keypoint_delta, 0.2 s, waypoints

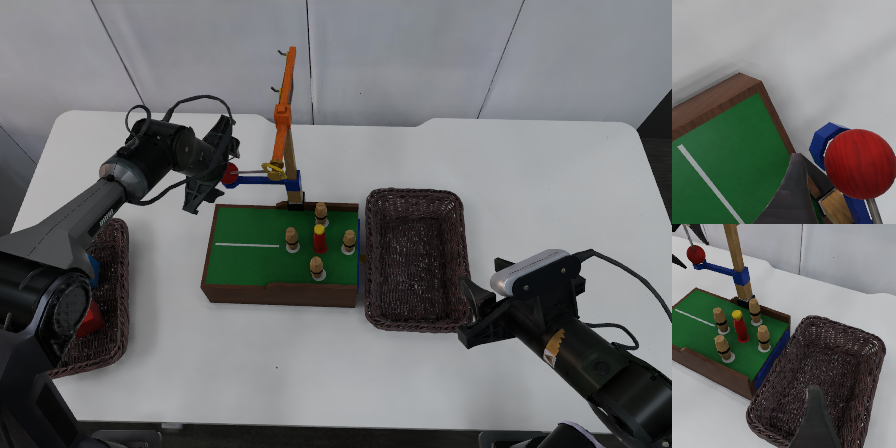R 195 565 233, -36 53 77, 91 1 42, 49. L -192 688 480, 12 90 42, 38 -43 82, 63. Camera 884, 1 88 48, 100 -1 0

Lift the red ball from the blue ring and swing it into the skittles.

R500500500495500498503500502 L501507503503498505500503498
